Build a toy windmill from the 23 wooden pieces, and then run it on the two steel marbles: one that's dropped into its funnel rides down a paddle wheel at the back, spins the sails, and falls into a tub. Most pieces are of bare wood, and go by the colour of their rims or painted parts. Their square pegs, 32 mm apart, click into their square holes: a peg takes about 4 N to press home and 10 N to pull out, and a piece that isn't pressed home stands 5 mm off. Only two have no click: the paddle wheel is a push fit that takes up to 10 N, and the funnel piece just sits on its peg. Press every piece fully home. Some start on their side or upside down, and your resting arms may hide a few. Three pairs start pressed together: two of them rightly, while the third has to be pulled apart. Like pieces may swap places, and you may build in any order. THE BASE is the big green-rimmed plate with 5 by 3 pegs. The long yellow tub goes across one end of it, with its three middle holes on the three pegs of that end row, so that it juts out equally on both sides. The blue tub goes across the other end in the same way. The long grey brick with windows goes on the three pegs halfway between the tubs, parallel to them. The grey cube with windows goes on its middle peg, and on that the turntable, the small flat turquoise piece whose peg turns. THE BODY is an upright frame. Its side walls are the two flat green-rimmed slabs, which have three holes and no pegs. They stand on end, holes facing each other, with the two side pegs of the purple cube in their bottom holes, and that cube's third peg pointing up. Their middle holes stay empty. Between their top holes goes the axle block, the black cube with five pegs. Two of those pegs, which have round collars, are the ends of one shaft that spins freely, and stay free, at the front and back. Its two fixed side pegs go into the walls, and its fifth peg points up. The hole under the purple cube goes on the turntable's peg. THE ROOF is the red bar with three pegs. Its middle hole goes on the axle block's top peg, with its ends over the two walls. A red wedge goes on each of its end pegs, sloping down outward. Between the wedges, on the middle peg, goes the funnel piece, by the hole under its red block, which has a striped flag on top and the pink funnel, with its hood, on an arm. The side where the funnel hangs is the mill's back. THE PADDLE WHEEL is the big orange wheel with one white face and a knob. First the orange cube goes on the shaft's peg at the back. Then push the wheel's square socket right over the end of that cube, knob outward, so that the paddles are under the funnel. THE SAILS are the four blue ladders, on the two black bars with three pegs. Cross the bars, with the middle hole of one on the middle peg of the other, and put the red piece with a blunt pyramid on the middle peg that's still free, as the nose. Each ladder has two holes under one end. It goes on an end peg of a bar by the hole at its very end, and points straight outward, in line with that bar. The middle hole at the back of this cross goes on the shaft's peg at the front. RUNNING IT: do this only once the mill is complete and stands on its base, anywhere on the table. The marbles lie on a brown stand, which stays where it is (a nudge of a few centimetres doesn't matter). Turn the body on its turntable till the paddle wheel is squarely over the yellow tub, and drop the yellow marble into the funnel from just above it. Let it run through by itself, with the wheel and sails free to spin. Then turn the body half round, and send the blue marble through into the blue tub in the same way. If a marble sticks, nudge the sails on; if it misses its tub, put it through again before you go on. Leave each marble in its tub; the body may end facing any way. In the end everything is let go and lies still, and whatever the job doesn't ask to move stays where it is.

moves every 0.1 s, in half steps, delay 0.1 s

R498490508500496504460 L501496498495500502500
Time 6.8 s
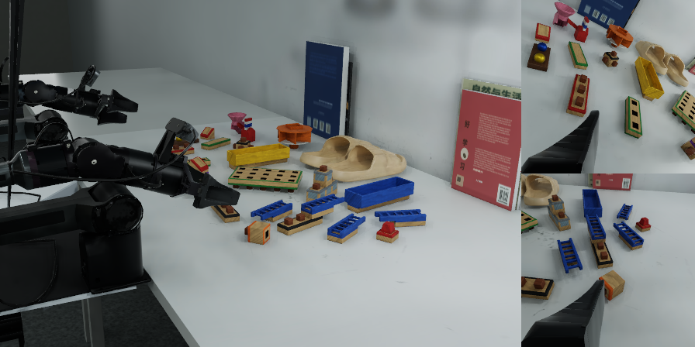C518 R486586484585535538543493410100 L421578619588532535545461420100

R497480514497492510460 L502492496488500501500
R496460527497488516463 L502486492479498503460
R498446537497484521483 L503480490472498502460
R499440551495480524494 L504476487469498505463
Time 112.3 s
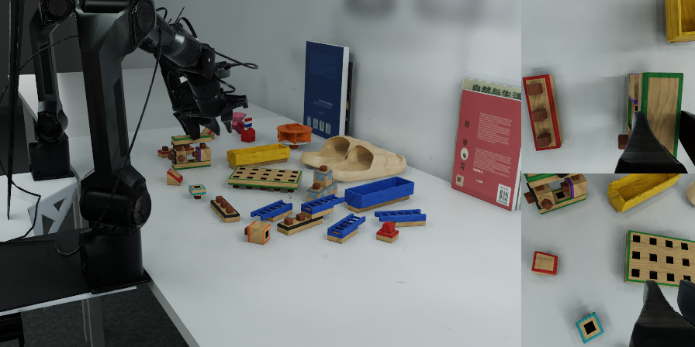C518 R482580566522576562598482488021 L460596618522597510536501407031

L498504499
L498504499
hold
hold
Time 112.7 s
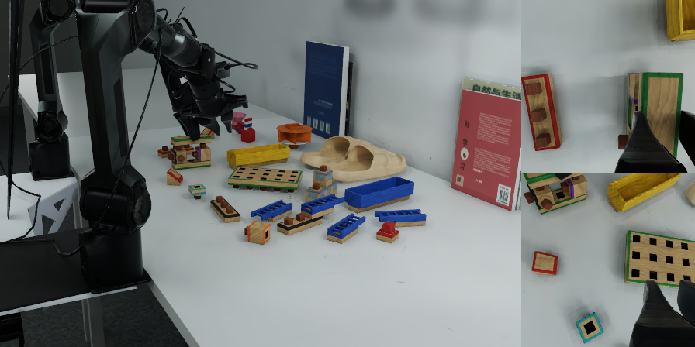C518 R482580566522576562598482488021 L460596617521597510536501407031

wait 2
L497502501501498503490
L497504501
L497506501
L497506501
L496506503
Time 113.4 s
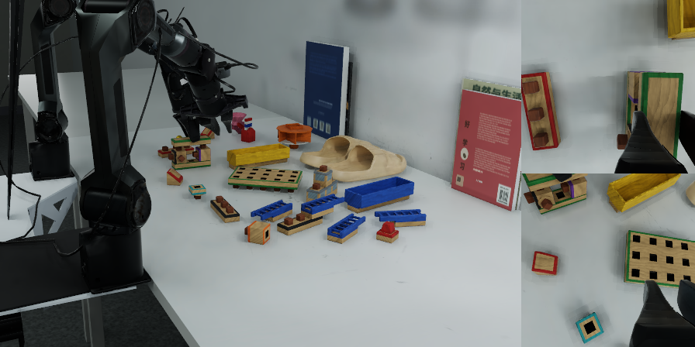C518 R482580566522576562598482488021 L460597617520597509536501407031

L498506504
L498508504
L498510504
L490522502499500506490
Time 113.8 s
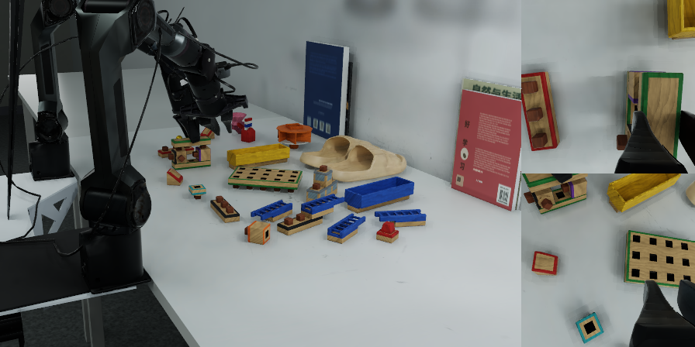C518 R482580566522576562598482488021 L460597617521597509536501407031

L482534500499498511490
L476542499499498515490
L469550500498498517490
L463556498498500521490
L462562497497500523490
L463558498498500521490
L463554498499500520490
L463552498499500520490
L463552498497498519490
L463554498497498519490
L463554498497500519490
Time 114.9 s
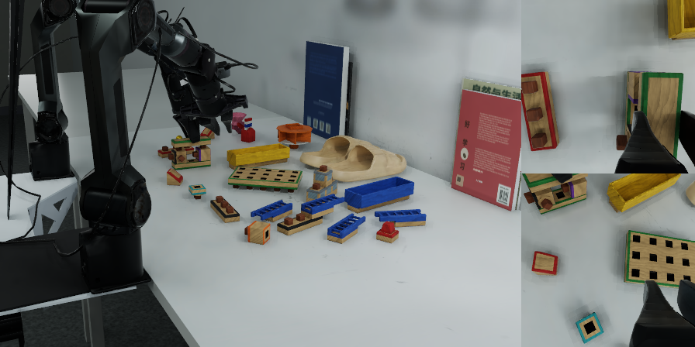C518 R482580566522576562598482488021 L460597617521597509537501407030

L476540499500500513490
L487526503501500507490
L496518504501500503490
L503512504500500500490
L498518504
L498520504
L498520504
L498518504
L498520504
L498520504
L498518504
L498518504
L498520504
L498520504
L498518504
L498518504
L498520504
L498504504
L498486504
L497486505
L496484504
L498488504
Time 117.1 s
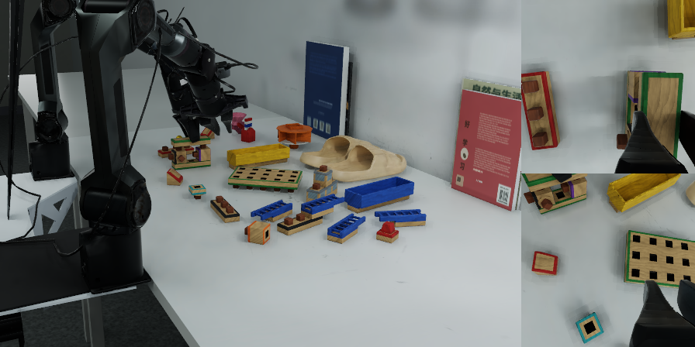C518 R482580566522576562598482488021 L460597617520597509536501407030

L500494504
L500496504
L500498504
L500498504
L500496504
L500496504
L500496504
L500498504
L501498503
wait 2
L501494503
L500492504501500498490
L500494504
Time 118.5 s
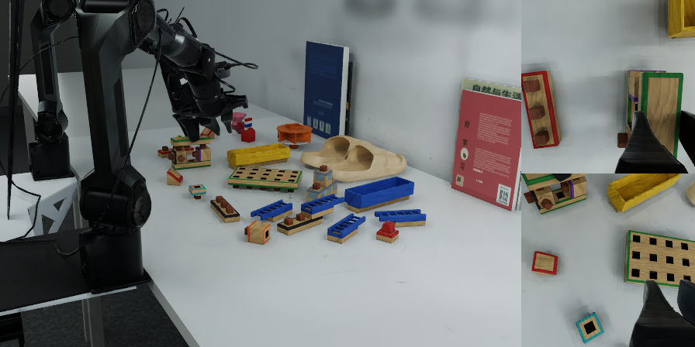C518 R482580566522576562598482488021 L460597617520598509536501407030

L499498502
L499500502
L500502500
hold
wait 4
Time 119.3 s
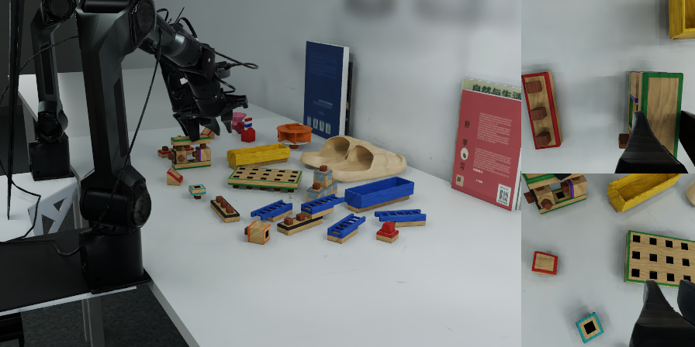C518 R482580566522576562598482488021 L460597618520597510536502407030

L498504499
L498506499
L498506499
L497504501
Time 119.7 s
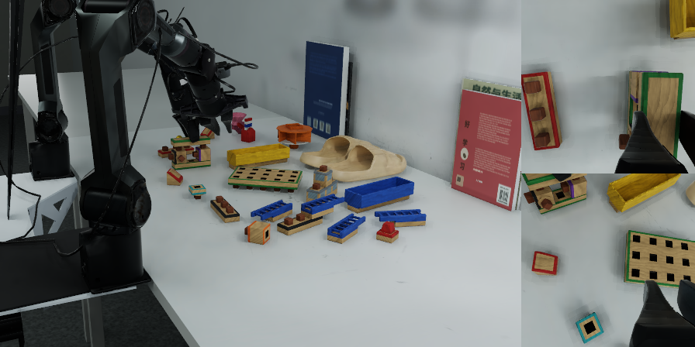C518 R482580566522576562598482488021 L460597617521597510536501407030

L496504503
L496504500
L496502498
L499502497
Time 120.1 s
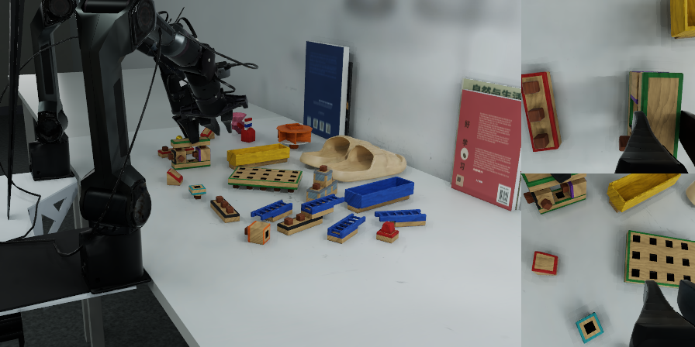C518 R482580566522576562598482488021 L460598617521597509536501407030

L502502496
L502502501
L504502502
L503502504
L502502505
L501504503
L500504500
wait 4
L492516498500500504490
L481528497499500511490
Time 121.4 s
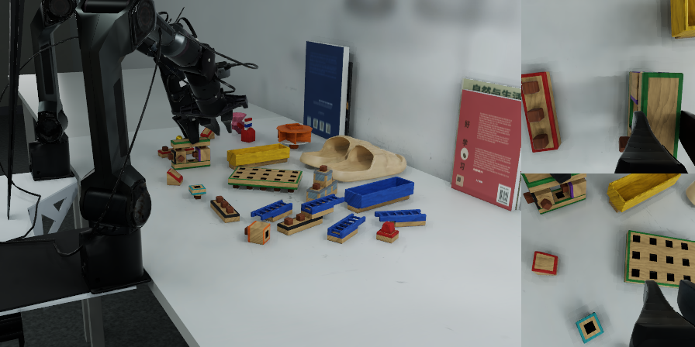C518 R482580566522576562598482488021 L459599617521597509536501407031

L477534497498498513490
L470540497498498517490
L464546496497498519490
L461552494497498521490
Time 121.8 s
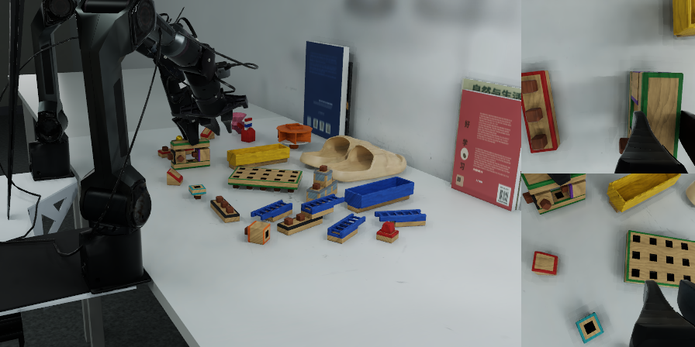C518 R482580566522576562598482488021 L459599617521597509536501407031

L462550495497498521490
L462546495497498521490
L464542496497498521490
L464542496497498521490
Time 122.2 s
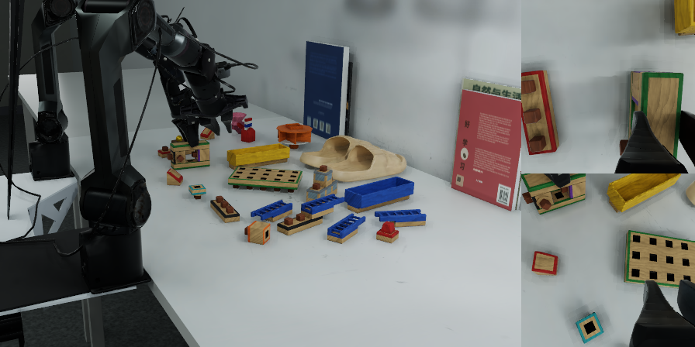C518 R482580566522576562598482488021 L459600617521597509536501407030

L464542496497498521490
L464542496497498521490
L477528497498498513490
L489514499499500506490
L497506501501500503490
L504498502501500498490
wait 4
R496488494 L502500501500500500514
R495478488 L502500501500500500509
R491462478 L502500501500498500507
R489448472
R490442471 L494484499
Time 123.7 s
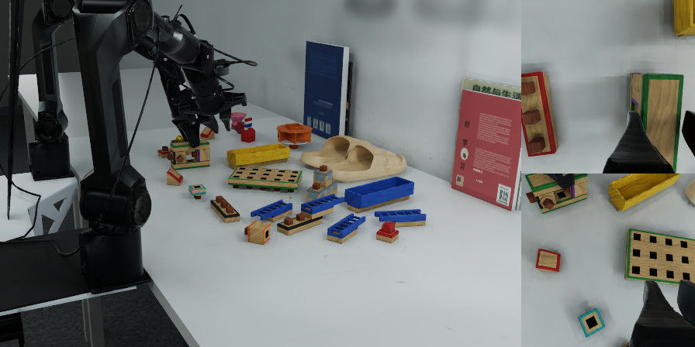C518 R480577563521576561598483488021 L460600617521597509536501407039

R493442474 L490468497
R495452478 L485462477502508501500
R495460482 L484456456500516500500
R499472488 L483468431500528500500
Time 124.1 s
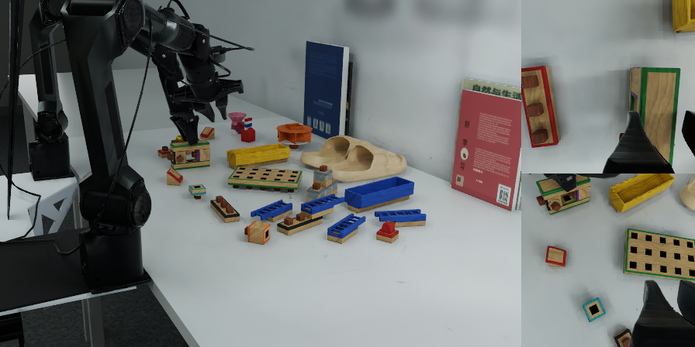C518 R479570560521576561598483488021 L458597615521597509534501406039

R501480494 L481480417502534501500
R502484496 L481490426502532501500
R501484498 L472498426501532503509
R501484498 L467500421501536503509
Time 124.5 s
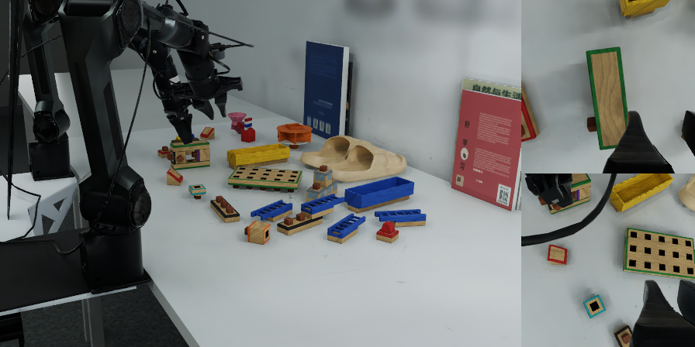C518 R479570559521576561598483488021 L456595603523597506518502402043

R501484498 L472500430501532503505
R501488498 L472502435502530501500
R500494500 L472502439502530501500
L473502442501528498500
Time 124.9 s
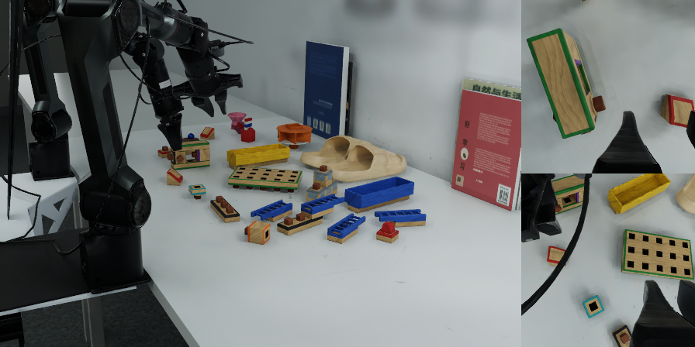C518 R479568559521576562598482488021 L452596593522598503503502400047

L481500457501522498500
L485504466499518497500
L489508472501514498500
L491508473499514497500
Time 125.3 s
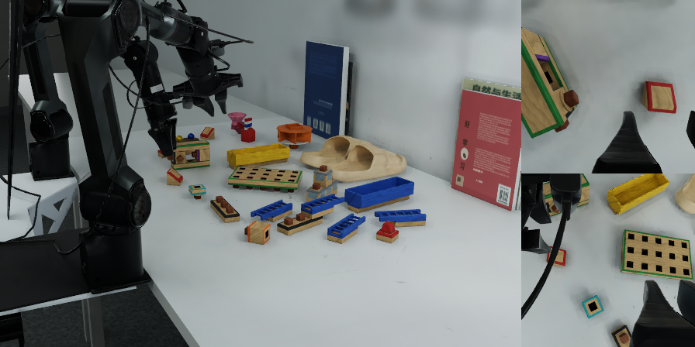C518 R479568559522576562598482488021 L449598586521598501492503400047

L492508476499512497500
L493506483501510498500
L495508487500508500500
L499512493
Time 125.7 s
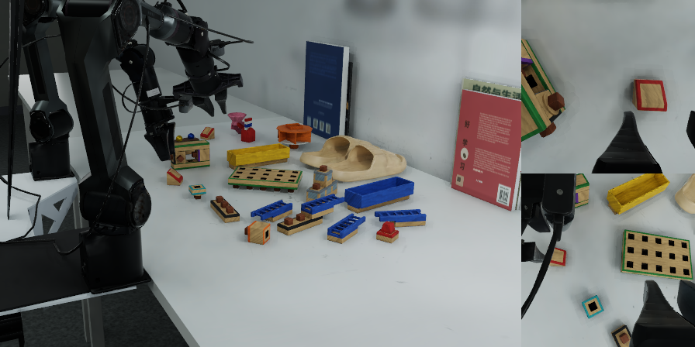C518 R479568559522576562598482488021 L449599583523597499487502401047

L501516494
L500516496
L497510496
L496506498
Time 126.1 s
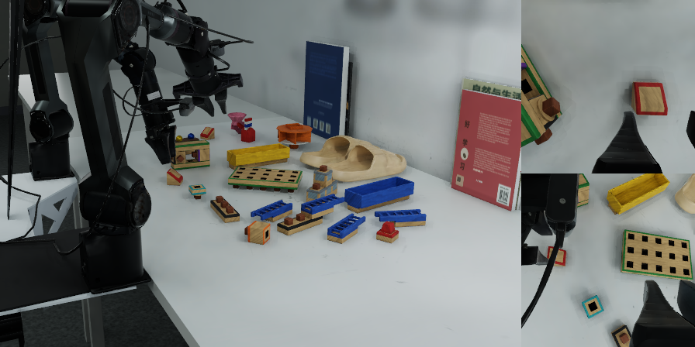C518 R479568559522576562598482488021 L449601582523597499486502401047

L496502498
L496502498
L496502498
L496502498
L496502498
L496502498
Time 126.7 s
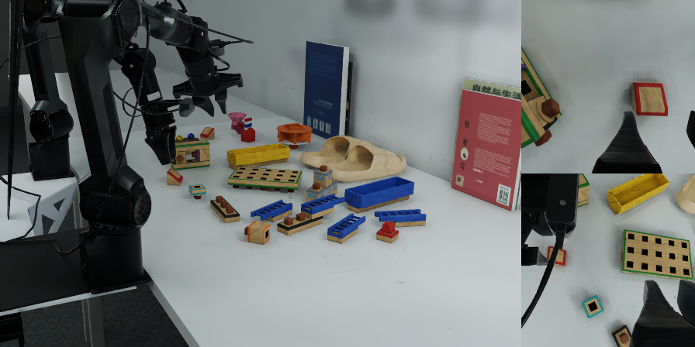C518 R479568559522576562598482488021 L449601582523597499486502401047

L496502498
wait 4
L504518497
L508532497
L513536497
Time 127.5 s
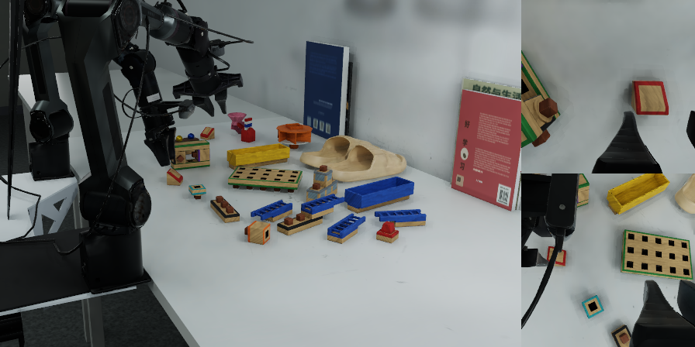C518 R479568559522576562598482488021 L449604582521598499485503401047

L514530498
L514524498
L512520499
L511516501
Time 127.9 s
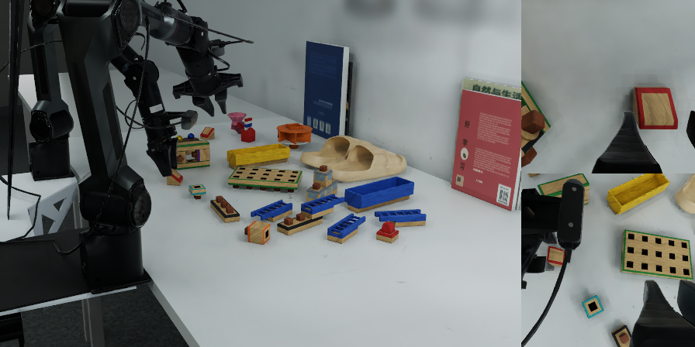C518 R479568559522576562598482488021 L450609581521598499484502401047

L510514503
L510514503
L510512503
L507510504
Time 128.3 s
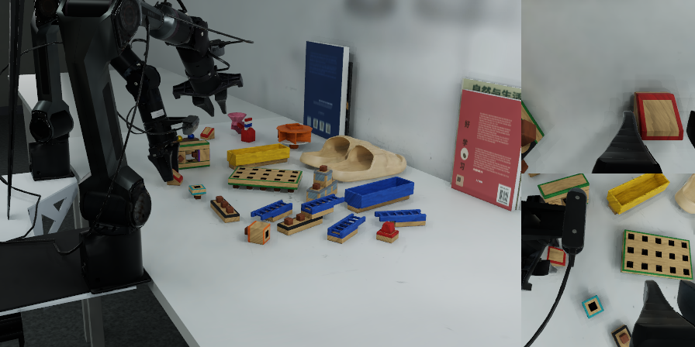C518 R479568559522576562598482488021 L451612581521598498484502401047

L507508504
L506504505
L506502505
L506500505502498496460
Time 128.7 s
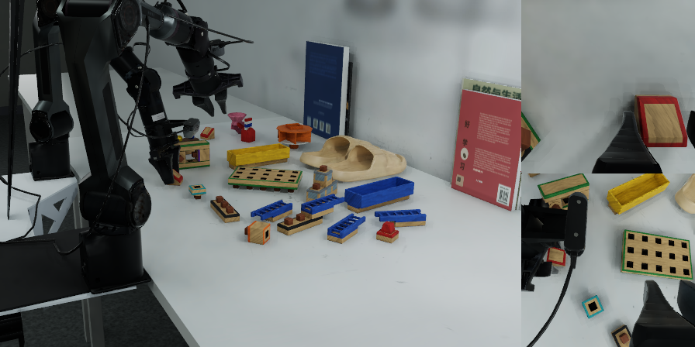C518 R479568559522576562598482488021 L451613581521598498484502401047

L506500505502498496460
L504498504501498498466
L504498504501498498469
L503498504501500498469
